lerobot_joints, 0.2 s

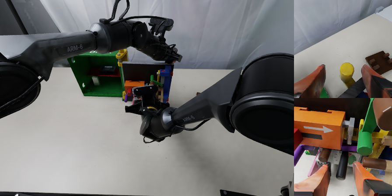R joints 55 120 -56 69 -44 -32, 379 -7 80, 89 11 -45, 12 -99 -1, 36. L joints -32 120 -106 -6 26 4, 464 -92 241, 63 -52 -58, -64 -77 0, 55. Camera -14 -12 481, 72 0 -70, 0 -100 0
{"right_j1.pos": 55.1, "right_j2.pos": 120.4, "right_j3.pos": -55.8, "right_j4.pos": 68.7, "right_j5.pos": -44.2, "right_j6.pos": -31.8, "right_grip.pos": 36, "left_j1.pos": -32.2, "left_j2.pos": 120.5, "left_j3.pos": -106.1, "left_j4.pos": -6.4, "left_j5.pos": 26.5, "left_j6.pos": 4.4, "left_grip.pos": 55}

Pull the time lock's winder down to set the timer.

{"right_j1.pos": 55.0, "right_j2.pos": 120.7, "right_j3.pos": -55.5, "right_j4.pos": 68.2, "right_j5.pos": -44.1, "right_j6.pos": -30.8, "right_grip.pos": 36, "left_j1.pos": -32.4, "left_j2.pos": 120.5, "left_j3.pos": -106.1, "left_j4.pos": -6.6, "left_j5.pos": 25.5, "left_j6.pos": 4.5, "left_grip.pos": 55}
